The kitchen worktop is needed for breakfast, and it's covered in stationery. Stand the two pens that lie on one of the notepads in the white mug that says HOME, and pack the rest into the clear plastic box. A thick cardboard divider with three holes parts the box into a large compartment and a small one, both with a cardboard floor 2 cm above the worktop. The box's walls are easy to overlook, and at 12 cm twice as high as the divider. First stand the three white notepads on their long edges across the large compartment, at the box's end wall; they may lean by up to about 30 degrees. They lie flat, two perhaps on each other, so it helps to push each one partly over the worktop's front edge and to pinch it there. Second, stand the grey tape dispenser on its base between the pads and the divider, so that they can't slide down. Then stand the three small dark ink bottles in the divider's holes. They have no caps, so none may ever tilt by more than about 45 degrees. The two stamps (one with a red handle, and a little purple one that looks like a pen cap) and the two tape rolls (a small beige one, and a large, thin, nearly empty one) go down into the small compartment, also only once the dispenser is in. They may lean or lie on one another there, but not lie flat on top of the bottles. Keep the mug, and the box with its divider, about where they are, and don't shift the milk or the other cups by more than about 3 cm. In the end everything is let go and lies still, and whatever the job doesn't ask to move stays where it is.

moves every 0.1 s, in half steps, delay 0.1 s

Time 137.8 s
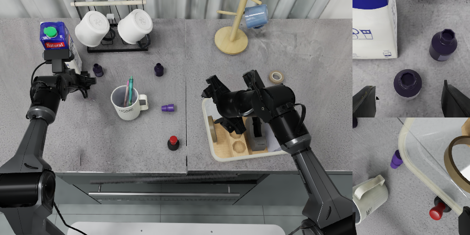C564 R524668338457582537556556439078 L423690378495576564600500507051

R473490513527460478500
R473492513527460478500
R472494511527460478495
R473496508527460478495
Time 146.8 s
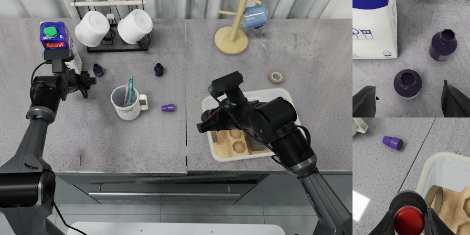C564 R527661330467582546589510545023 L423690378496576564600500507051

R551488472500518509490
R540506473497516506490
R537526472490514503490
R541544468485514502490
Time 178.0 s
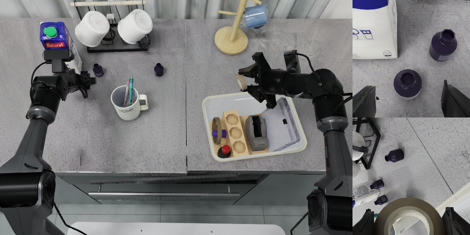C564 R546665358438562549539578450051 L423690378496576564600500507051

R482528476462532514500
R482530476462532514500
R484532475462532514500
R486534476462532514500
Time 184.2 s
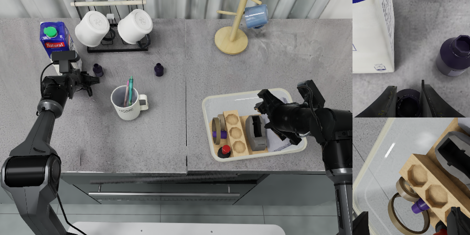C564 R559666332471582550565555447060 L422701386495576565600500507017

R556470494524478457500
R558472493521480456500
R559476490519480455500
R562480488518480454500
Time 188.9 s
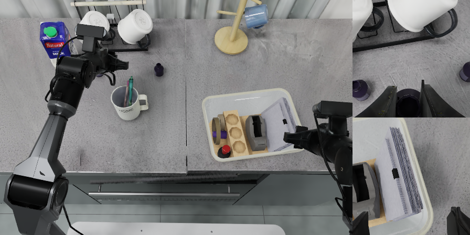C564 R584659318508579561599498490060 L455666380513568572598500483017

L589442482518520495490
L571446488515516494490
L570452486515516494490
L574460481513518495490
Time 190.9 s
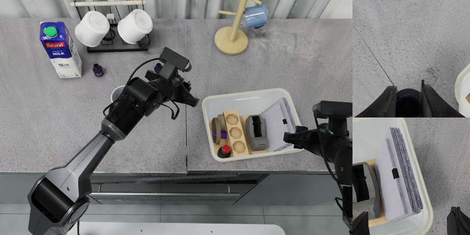C564 R584659318508579561599498490060 L509666356543570558581500441017

L592476476509518491490
L575476483509514491490
L575474483510514490490
L580468483510514490490
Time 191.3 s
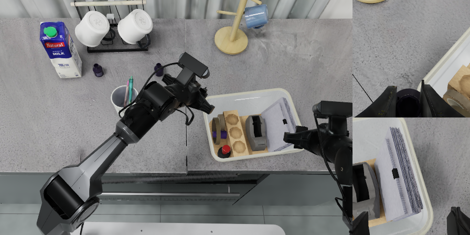C564 R584659318508579561599498490060 L520667352548569554575500434017

L594464480511516487490
L575466483511514487490
L574470481511514487490
L580470478511514487490
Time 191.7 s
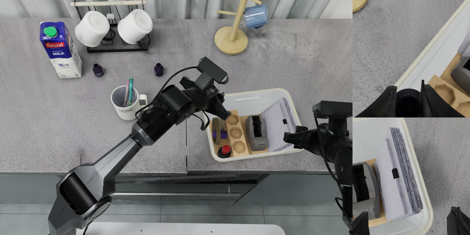C564 R584659318508579561599498490060 L532667348553568551570500428017

L591466474512516484490
L569466480511512487490
L547496490505508493490
L530520500501504497490
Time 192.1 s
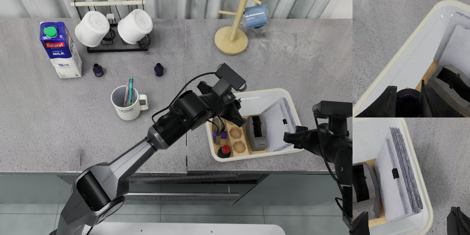C564 R584659318508579561599498490060 L543668344557567547564499423017

L523520503
L517524506500502500490
L517520506500502500490
L517514506500502500490
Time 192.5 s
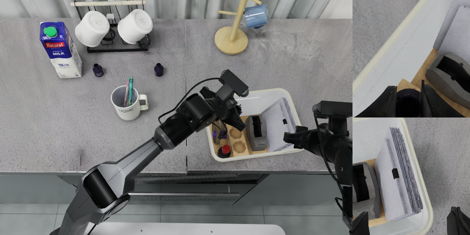C564 R584659318508579561599498490060 L544677344554572544564500423017

L514504504501502497490
L515492503504502495490
L516484505505502493490
L516484505505502493490
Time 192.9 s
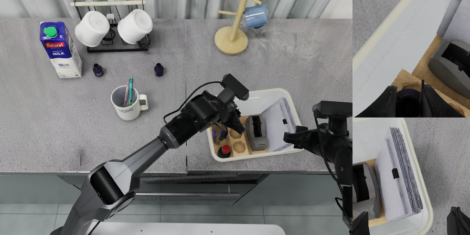C564 R584659318508579561599498490060 L545683344550576542564500423017

L516486505505502493490
L516484505505502493490
L516480505505502493490
L516476505505502493490
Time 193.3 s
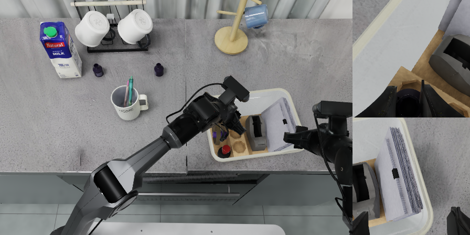C564 R584659318508579561599498490060 L545687344549577541564500423017

L514472504507502492490
L513472502507502492490
L513472502507502492490
L513472502507502492490
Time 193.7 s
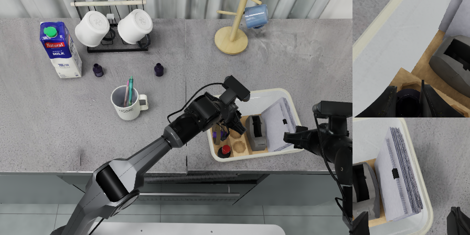C564 R584659318508579561599498490060 L546687345549578540564500423017

L512472500507502492490
L512472500507502492490
L510472501507502492490
L508474502507500492490
L506478503505500493490
L503482501
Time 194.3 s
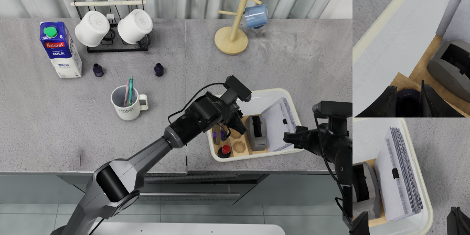C564 R584659318508579561599498490060 L547686345550576541563500423017

L500486500
L497490499
L499496498
L500500500
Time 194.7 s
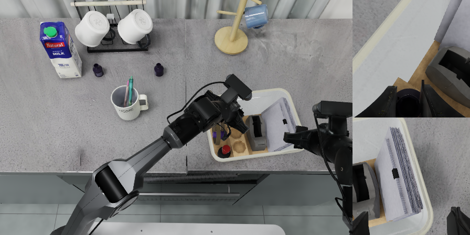C564 R584659318508579561599498490060 L547684345552575542563500423017

L498504501
L500506500
L498506501
hold
hold
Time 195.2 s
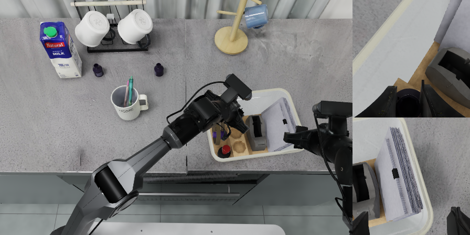C564 R584659318508579561599498490060 L547684345552574542563500423017

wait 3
L502504499
L502506499498500501490
L502512499
L502516499497500504490
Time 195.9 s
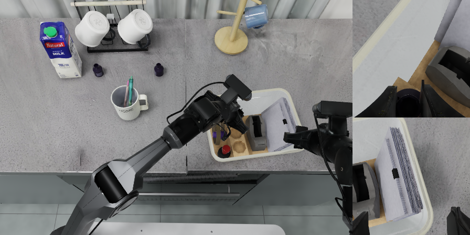C564 R584659318508579561599498490060 L547685345552574542563500423017

L502518499
L503522501496500505490
L503526501496500505490
L503528501496500505490
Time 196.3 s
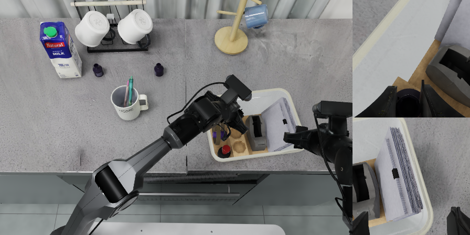C564 R584659318508579561599498490060 L547686345551575542563500423017

L502528499496500505490
L502528499496500505490
L502530499494500506490
L502528499496500505490
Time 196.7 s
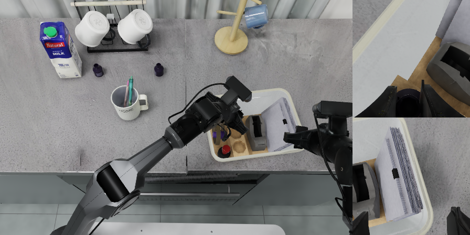C564 R584659318508579561599498490060 L547688345550576541563500423017

L502522499
L501516497
L501514497
L501516497
L501516497
L501514497
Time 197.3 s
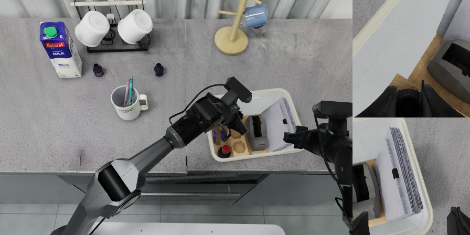C564 R584659318508579561599498490060 L548689345550576541563500423017

L501510497
L499506498
hold
hold
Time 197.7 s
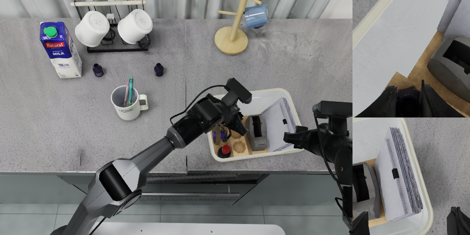C564 R584659318508579561599498490060 L548691345549577540563500423017

hold
L499500498498500501514
L499500498498500501513
L499500498500500500511
hold
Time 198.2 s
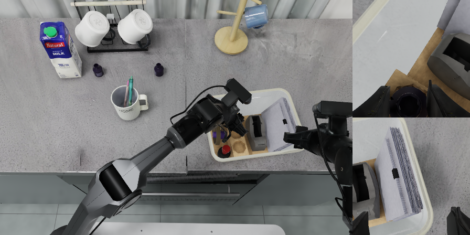C564 R584659318508579561599498490060 L547691345549578540563500423028

L503496501
L503496501
L503466501505500493500
L502436499511500487500
L481406506509494488500
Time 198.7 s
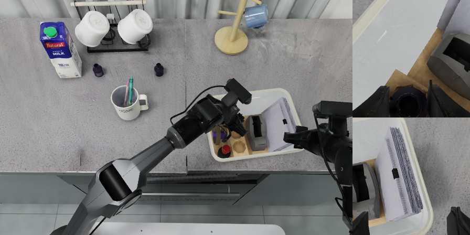C564 R584659318508579561599498490060 L547690345549577540563500423029

L459388514506488490500
L441412533503478494506
L426442553501472497506
L422466569499468498500
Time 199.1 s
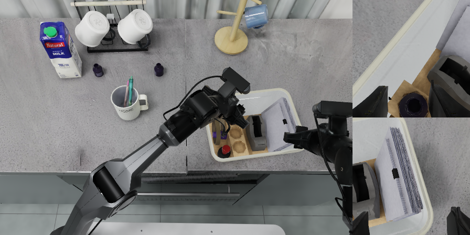C564 R584659318508579561599498490060 L544676346551573545568498426033

L440480557500476500500
L441490554498476501500
L435500557499474503500
L428506563497470504500
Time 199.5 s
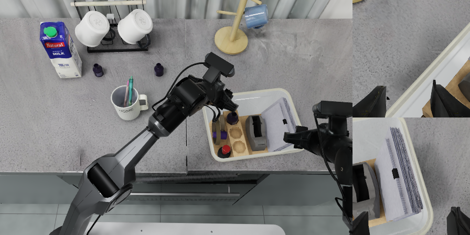C564 R584659318508579561599498490060 L534672355546573551577496436034

L442506553499476503500
L438506553499476503500
L433508556499474503500
L424508561497470504500
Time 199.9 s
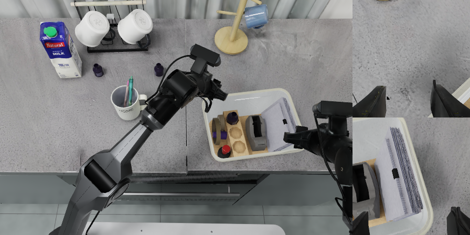C564 R584659318508579561599498490060 L526672362539573556585495447034

L436510550497476504500
L433510549497476504500
L427510550499474503500
L417512556499470503500
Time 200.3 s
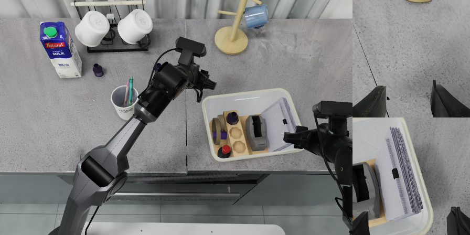C564 R584659318508579561599498490060 L517672369533574559591493458034

L431512545500474504500
L429510545500474504505
L421512544500474504505
L412514547498470505500
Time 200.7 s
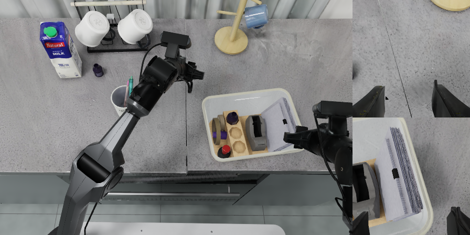C564 R584659318508579561599498490060 L507672376525574563595492471037

L426514539498476505500
L423508539500474504500
L419512539498472505500
L407516543498470505500
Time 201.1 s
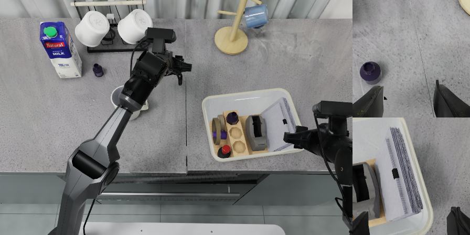C564 R584659318508579561599498490060 L497673381517574565598492483039

L423514534498476505500
L419516532498474505500
L414518530497472506500
L401522532497468506500
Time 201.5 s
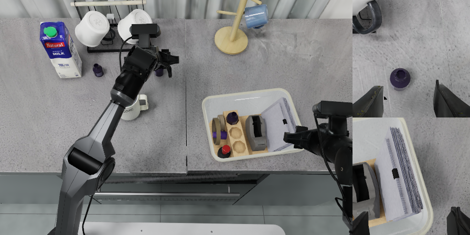C564 R584659318508579561599498490060 L486674386510574566599491496039

L418520525498476508500
L415522525498476508500
L410524523498474508500
L399522524498470508500
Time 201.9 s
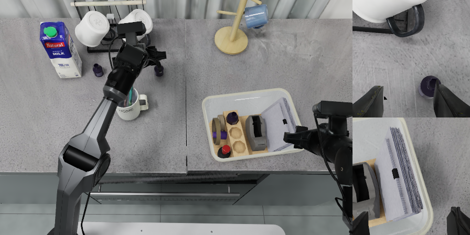C564 R584659318508579561599498490060 L476677389501576565599491509039

L416512522499476507500
L413512517499476507506
L409520514498474508506
L396528515496470509500
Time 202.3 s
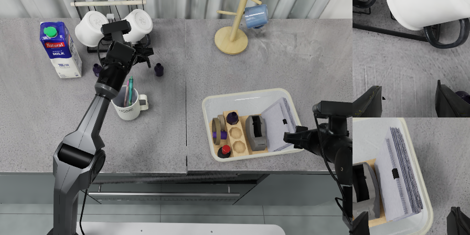C564 R584659318508579561599498490060 L465679392493576564597491521043

L415516511499478510500
L415520508497478511500
L417524503497480511500
L418524500496480509500
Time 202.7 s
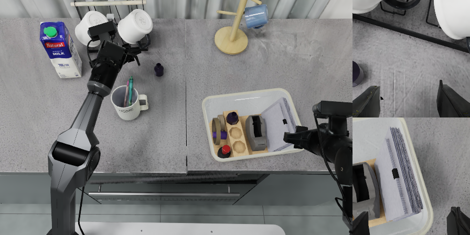C564 R584659318508579561599498490060 L454683394485577561594492532044

L420520501497480511500
L436508501499486510500
L445506496499488510500
L449508494497490511500
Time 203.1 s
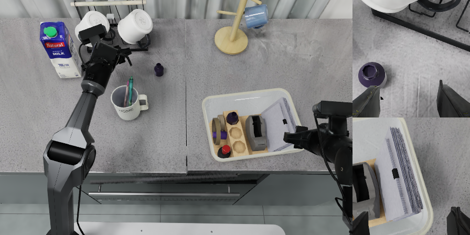C564 R584659318508579561599498490060 L446687394480578559592494540044

L450508493497490511500
L451506495497490511500
L454504496497492511500
L456502495497492511500
